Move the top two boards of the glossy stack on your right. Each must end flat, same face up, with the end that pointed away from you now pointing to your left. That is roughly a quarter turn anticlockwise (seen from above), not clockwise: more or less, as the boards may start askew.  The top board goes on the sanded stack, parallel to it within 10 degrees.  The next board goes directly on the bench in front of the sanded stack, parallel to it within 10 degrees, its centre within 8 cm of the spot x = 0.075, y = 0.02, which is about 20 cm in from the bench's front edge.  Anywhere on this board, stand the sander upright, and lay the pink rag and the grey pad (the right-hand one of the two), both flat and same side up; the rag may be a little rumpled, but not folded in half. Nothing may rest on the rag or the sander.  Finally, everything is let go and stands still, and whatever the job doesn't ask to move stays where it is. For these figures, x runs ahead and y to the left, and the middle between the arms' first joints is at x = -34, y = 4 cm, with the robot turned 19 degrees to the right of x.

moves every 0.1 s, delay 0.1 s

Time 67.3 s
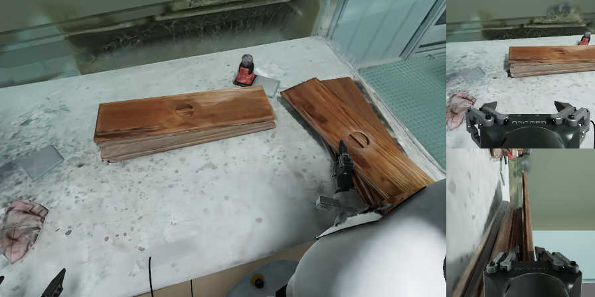C557 R602676377512504599496400505028e635634235 L415622269496557582600495508102e488587143

R500500500500500500472
R500500500500500500481
R500501500499500501486
R500501500499500501486
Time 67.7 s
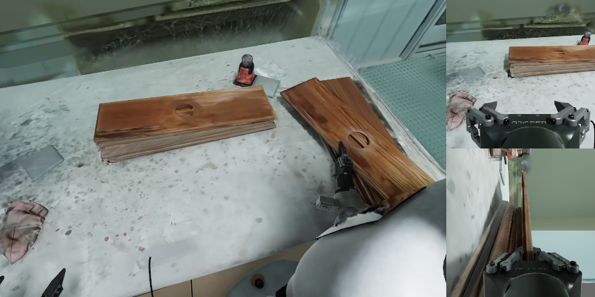C557 R602676377512504599496400505015e635634235 L415622269496557582600495508102e488587143

R500500500500500500486
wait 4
R500494500
R500487500
R498475503
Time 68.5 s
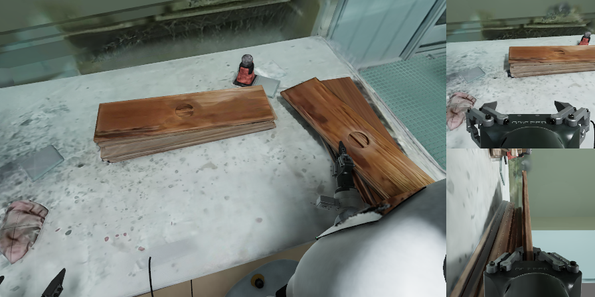C557 R602675377513505599497400505015e636634235 L415622269496557582600495508102e488587143

R496464506
R494455509e501496495
R492447511504500500490e493497492
R496459509505501500490
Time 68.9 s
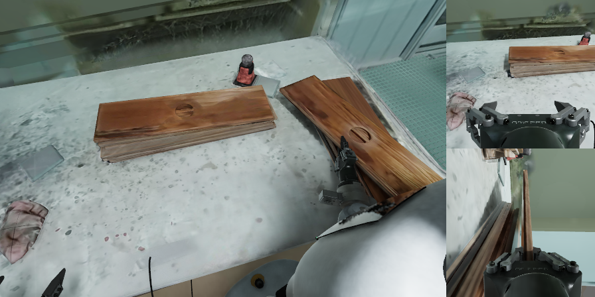C557 R601668378512509599496401510015e638632234 L415622269496557582600495508102e488587143

R500475505505501500490
R501486503503500500490
R501486503503500500490
R501486503504500500490
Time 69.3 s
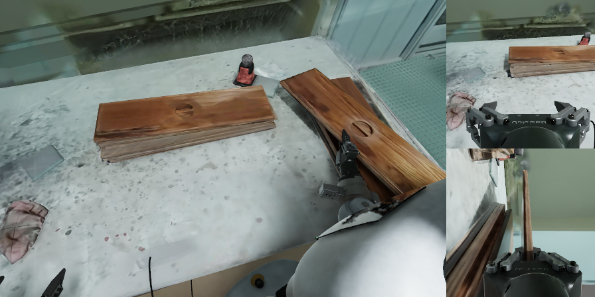C557 R600663379513508599497400509015e637632233 L415622269496557582600495508102e488587143

R500485503504500499490
R500489502
R499494502
R499497501
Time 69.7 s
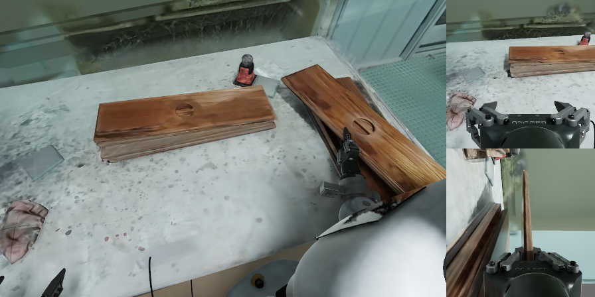C557 R600660380513506599497400506015e637631233 L415622269496557582600495508102e488587143

R499497501
hold
hold
hold
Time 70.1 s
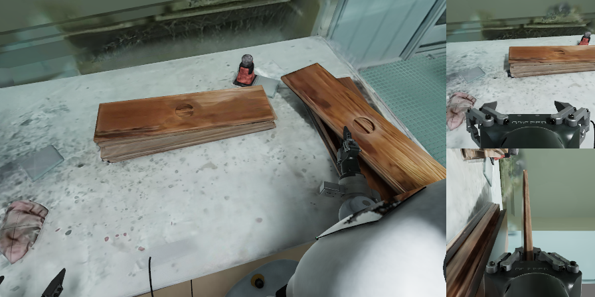C557 R600659380513505599497400506015e637632233 L415622269496557582600495508102e488587143

hold
R488500500499496501490
R476499500498492501490
R465497500498489501490
R462497500497488501490e503499501
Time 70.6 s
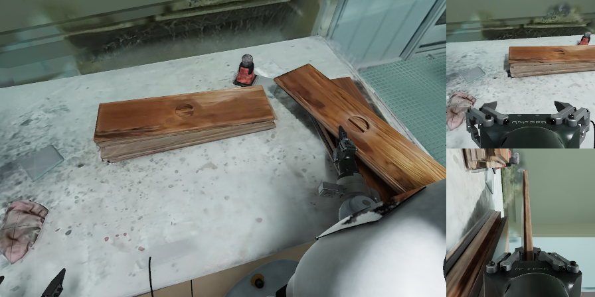C557 R594659380506507600497400507015e639631234 L415622269496557582600495508102e488587143

R461497500497488502490e501500501
R476497500498493502490
R476497499498492501490
R468496499497489501490
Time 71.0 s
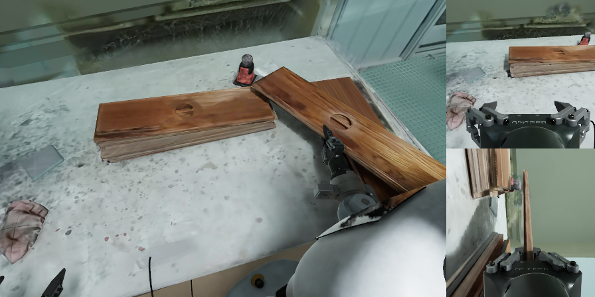C557 R581658381492511599497401510015e640632236 L415622269496557582600495508102e488587143

R459494499497487502490e506503510
R474494500499492502490e500503505
R475495499498493502490
R469496498497490502490
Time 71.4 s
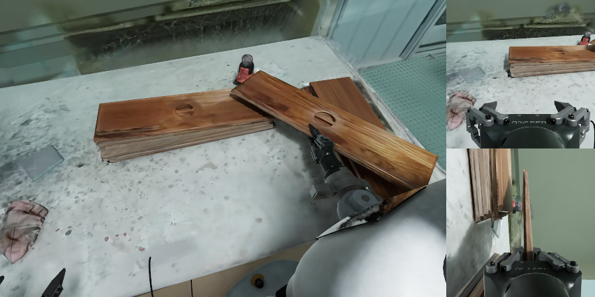C557 R569657381478514597497401514015e643633240 L415622269496557582600495508102e488587143

R459493497497487502490
R474494498499492502490
R476495498498492502490
R468495496497489502490
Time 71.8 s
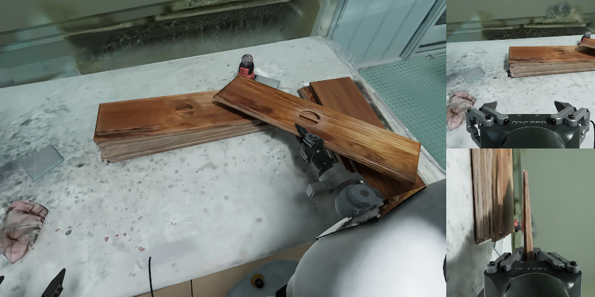C557 R557656380465517592496401516015e645634245 L415622269496557582600495508102e488587143

R460493495497487502490
R474493497499492502490
R476494497498493502490
R469495494497490502490
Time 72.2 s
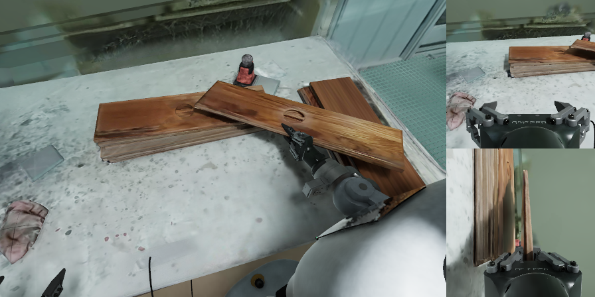C557 R545655379453519586495402519015e647636251 L415622269496557582600495508102e488587143

R459492492497487503490e504508527
R473493495498492502490e504505521
R475495494498492501490
R468496490497489502490
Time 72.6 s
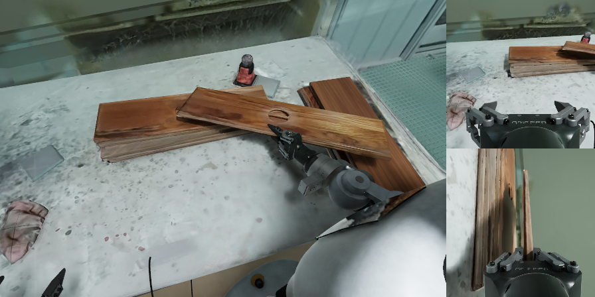C557 R533653377442521578494403522015e648639259 L415622269496557582600495508102e488587143

R460494488496487503490
R474495493498492502490
R476497492498493501490
R470500487497490501490
